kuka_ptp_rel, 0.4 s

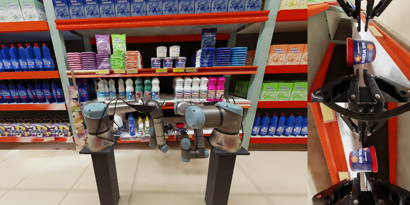R joints 92 10 105 -285 -102 98, 518 -253 -327, 97 -18 -19, 16 -13 98, 16. L joints 41 5 76 -249 -89 -92, 607 -143 -322, 65 -73 -20, -16 13 -98, 15. Camera -559 14 277, 97 4 -25, 4 -100 -2

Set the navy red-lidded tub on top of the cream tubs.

R: PTP_REL {A1 -2.02, A2 -0.55, A3 -0.63, A4 1.11, A5 1.98, A6 -0.38}
R: GRIP(15.1)
L: PTP_REL {A1 0.23, A2 0.47, A3 -2.99, A4 2.51, A5 -0.22, A6 0.05}
L: GRIP(15.5)
